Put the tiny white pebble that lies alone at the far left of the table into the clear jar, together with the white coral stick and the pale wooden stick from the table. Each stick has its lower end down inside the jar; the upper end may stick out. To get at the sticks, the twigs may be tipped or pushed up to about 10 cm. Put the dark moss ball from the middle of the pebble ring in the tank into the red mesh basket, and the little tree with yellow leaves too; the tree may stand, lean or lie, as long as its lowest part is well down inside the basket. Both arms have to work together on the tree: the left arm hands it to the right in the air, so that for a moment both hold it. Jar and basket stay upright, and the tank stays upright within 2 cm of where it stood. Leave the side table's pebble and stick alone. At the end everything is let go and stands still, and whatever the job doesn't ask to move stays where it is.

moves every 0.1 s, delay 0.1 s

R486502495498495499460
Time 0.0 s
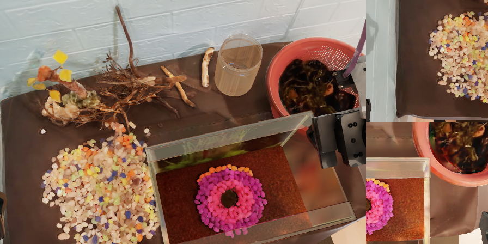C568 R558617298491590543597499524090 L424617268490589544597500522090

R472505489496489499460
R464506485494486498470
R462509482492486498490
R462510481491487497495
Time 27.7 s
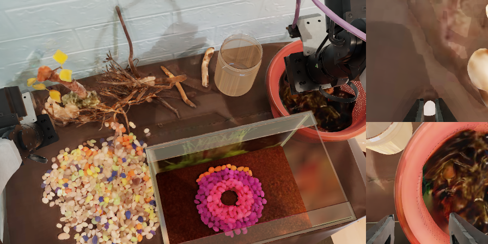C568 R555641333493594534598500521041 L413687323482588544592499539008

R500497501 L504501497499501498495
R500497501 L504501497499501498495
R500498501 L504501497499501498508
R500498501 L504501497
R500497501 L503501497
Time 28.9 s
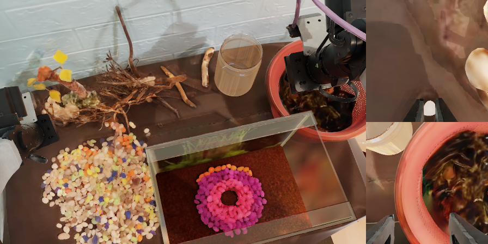C568 R555641333493593535598500521041 L413687323483588544592499538008

hold
hold
hold
hold
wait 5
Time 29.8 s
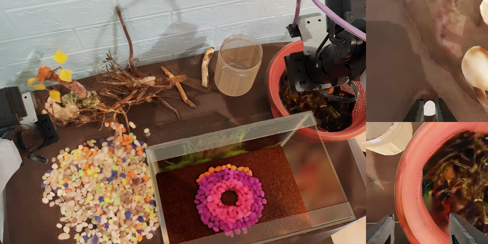C568 R555641334493593535598500521041 L414687323484588544593498538008

hold
L499496500501500500500
L499492502502500501500
L499486504504500501500
L497480506505500502500
L497467503505499503500
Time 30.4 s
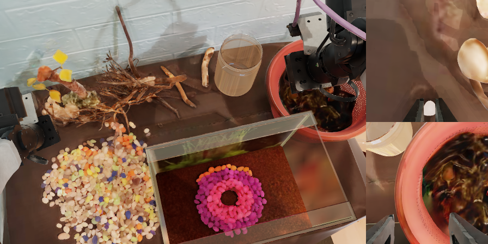C568 R555640334493593535598500521041 L415687322486589543593496537008

L496455503506499504500
L496441504508499505500
L496434506509500505500
L504433504510507506500
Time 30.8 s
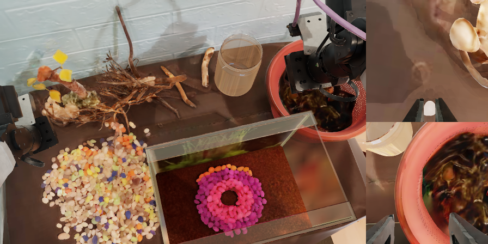C568 R555640334493593535598500521041 L417680318488591541593496537008

L513434502511513507500
L521437500512519507500
L527443497512523508500
L530449496511525507500
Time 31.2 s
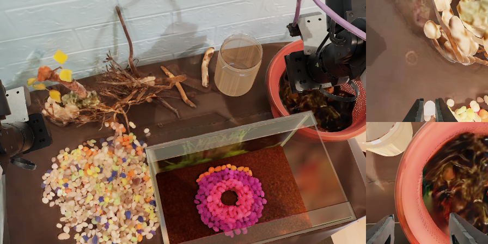C568 R555640334493593535598500521041 L422665314492588546597495525008

L530453496511526507500
L533457500511527507500
L535460502511528507500
L540472509509527506500
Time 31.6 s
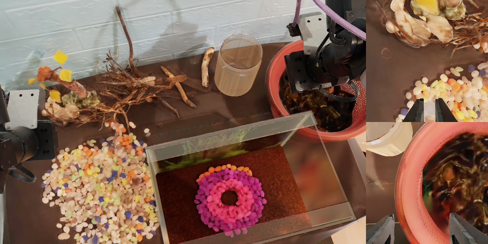C568 R555640334493593535598500521041 L433655309503586550600496500008

L542482514507526505500
L531486516506519505500
L528490522506517504500
L527496528506516504500
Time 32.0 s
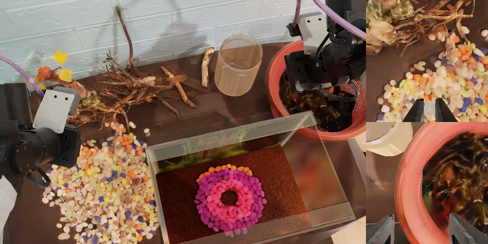C568 R555640334493593535598500521041 L446653308515587547597496475008

L531502531505516504500
L535505531504517503500
L535504532504517503500
L534503534505517503500
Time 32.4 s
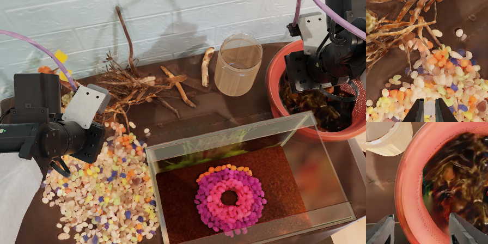C568 R555640334493593535598500521041 L458657311522589539591495459008

L536504533505517502500
L537506531504517502500
L537507530504517502500
L538508530504517501500
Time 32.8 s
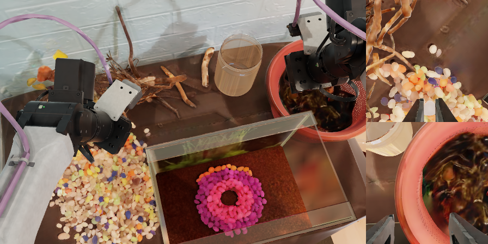C568 R555640334493593535598500521041 L470662316528591531583493444008

L538508530504517501500
L538509529504517501500
L539510528503517501500
L540511527503517501500
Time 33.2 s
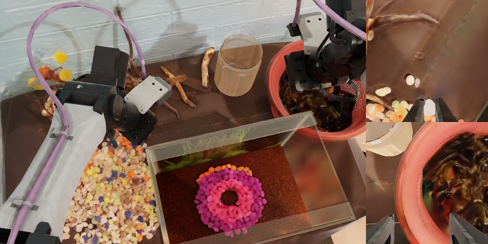C568 R555640334493593535598500521041 L482668320533592522572491431008

L539512526503516501500
L539514523503515501500
L538516521503514502500
L530513519504511501500
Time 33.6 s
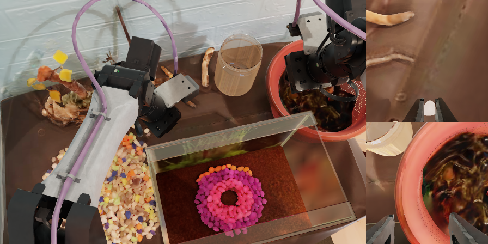C568 R555640334493593535598500521041 L495673325535593514560489421008

L526515516506508502500
L521516515507505503500
L518513517509503503500
L516515519510501504500
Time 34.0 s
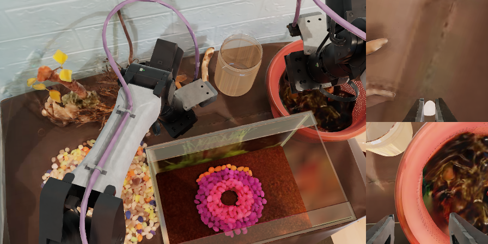C568 R555640334493593535598500521041 L503679324535593509553488416008

L512513522511500504500
L509513522510499503500
L506513521509498503500
L505513519508498503500
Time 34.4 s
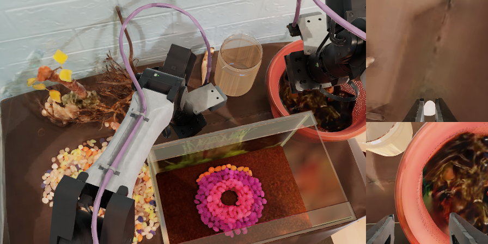C568 R555640334493593535598500521041 L507682325533594511551492414008

L505513518508498502500
L505512518508498502500
L504513517508498501500
L503513518508498501500
